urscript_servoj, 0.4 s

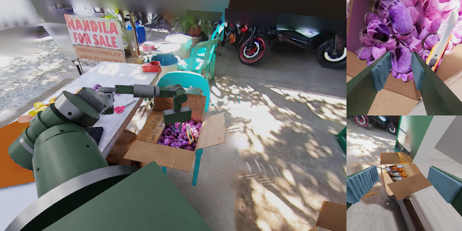R joints 67 -70 -85 -116 8 25 -6, 475 -412 -73, 94 -2 -35, 9 -95 30, 86. L joints -122 -36 139 -88 -59 79 -94, 571 593 -131, 0 0 -100, 93 -37 0, 32. Torso joints 570. Base. Head 52 40. Camera 114 47 576, 47 60 -64, 78 -62 0
servoj([1.1775, -1.2206, -1.4794, -2.0266, 0.1436, 0.4320, -0.0998]) # right
rq_move(0) # right
servoj([-2.1246, -0.6363, 2.4301, -1.5445, -1.0379, 1.3838, -1.6394]) # left
rq_move(160) # left
set_torso([0.570])
set_base([0.000, 0.000, 0.0000])
set_head([0.9068, 0.6974])

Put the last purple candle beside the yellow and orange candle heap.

servoj([-2.1639, -0.6072, 2.4152, -1.5924, -1.0687, 1.4360, -1.6540]) # left
rq_move(255) # left
set_base([0.000, 0.000, 0.0004])
